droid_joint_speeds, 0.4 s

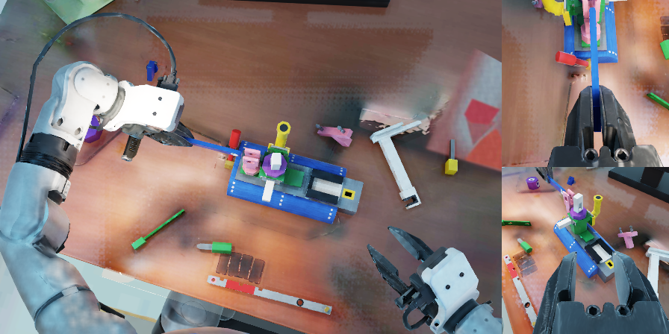R joints -44 -107 92 -31 70 -35 21, 222 -136 183, 54 77 -35, 82 -57 -1, 32. L joints -54 59 -50 40 -33 -7 -86, 303 155 106, -1 -75 -67, -100 1 2, 6. Camera 97 3 961, 22 6 -97, 26 -96 0

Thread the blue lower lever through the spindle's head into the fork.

[0.00, 0.00, 0.00, 0.00, 0.00, 0.00, 0.00, 0.61, -0.03, -0.05, -0.02, 0.06, -0.02, 0.00, -0.02, 1.00]
